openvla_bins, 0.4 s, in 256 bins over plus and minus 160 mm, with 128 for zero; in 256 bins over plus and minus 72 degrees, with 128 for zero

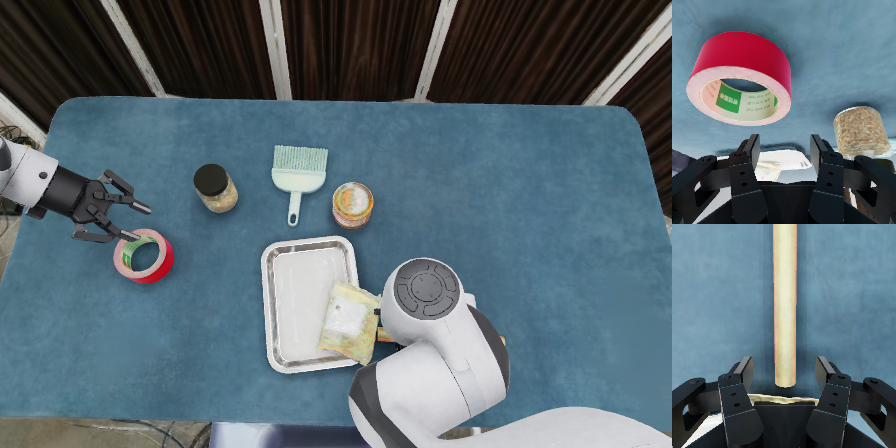R 119 188 752, 7 37 93, -8 93 -36, 56. L -378 -3 805, 68 41 61, 22 -91 36, 46. Camera 849, 1 -36 -93

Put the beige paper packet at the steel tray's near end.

128 122 113 128 122 110 139 171 147 122 131 117 133 138
